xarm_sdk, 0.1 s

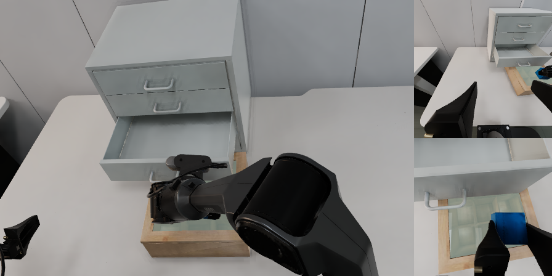R 254 -12 120, 50 -3 -87, -7 -100 0, 48. L 111 297 280, 87 -4 -49, -2 -100 4, 100. Camera -123 -197 779, 63 23 -74, 14 -97 -18
right.set_servo_cartesian([254.2, -12.1, 120.0, -179.9, -29.8, -4.0])
right.set_gripper_position(409)
left.set_servo_cartesian([110.7, 296.7, 279.7, 175.2, -60.6, 3.0])
left.set_gripper_position(850)

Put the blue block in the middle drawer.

right.set_servo_cartesian([254.3, -12.1, 124.0, -179.9, -29.8, -4.0])
right.set_gripper_position(367)
left.set_gripper_position(843)
